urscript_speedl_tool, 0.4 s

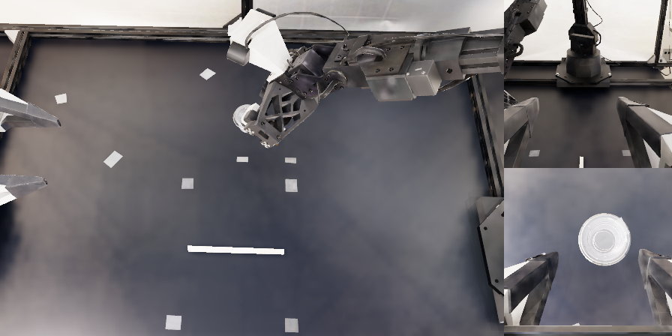R 8 619 408, -49 84 24, 46 1 89, 58. L -199 386 208, 100 -1 -2, -2 0 -100, 58. Camera 697, 0 90 44, 100 0 0

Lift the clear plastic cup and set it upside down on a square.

speedl(in_tool([-0.004, 0.008, 0.035, -0.01, -0.21, 0.01]), a=5) # right
rq_move(0) # right
speedl(in_tool([0.000, 0.000, 0.000, 0.00, 0.00, 0.00]), a=5) # left
rq_move(0) # left
